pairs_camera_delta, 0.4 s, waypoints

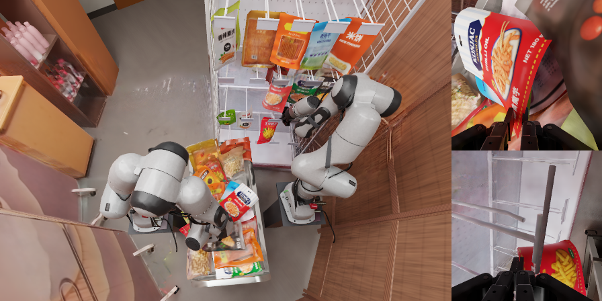R 371 -208 1385, -20 10 97, 4 99 -10, 2. L -37 335 1192, 29 -15 95, -39 88 26, 14. Camera 1275, 1 -42 -91

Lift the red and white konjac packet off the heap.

R: position x=+0 y=+6 z=-12 rotation rx=-0.3 ry=+0.4 rz=-0.3 grip=-1 | L: position x=+0 y=+0 z=+0 rotation rx=+0.0 ry=+0.0 rz=+0.1 grip=-14
